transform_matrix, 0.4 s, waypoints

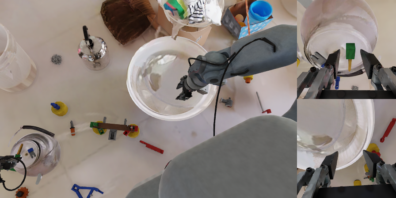R 342 -189 300, 15 23 -96, -86 52 -1, 49. L 418 596 189, 24 -16 -96, 58 82 1, 38. Camera 110 68 1198, 28 -14 -95, -44 -90 0
right matrix: -0.495 -0.855 0.155 0.342 -0.823 0.518 0.233 -0.189 -0.279 -0.012 -0.960 0.300; gripper: 0.049
left matrix: -0.779 0.579 0.241 0.418 0.555 0.815 -0.165 0.596 -0.292 0.006 -0.956 0.189; gripper: 0.038

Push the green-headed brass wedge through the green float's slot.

right matrix: -0.494 -0.855 0.155 0.342 -0.823 0.518 0.232 -0.189 -0.279 -0.013 -0.960 0.300; gripper: 0.050
left matrix: -0.780 0.579 0.239 0.419 0.554 0.815 -0.168 0.596 -0.292 0.002 -0.956 0.184; gripper: 0.000
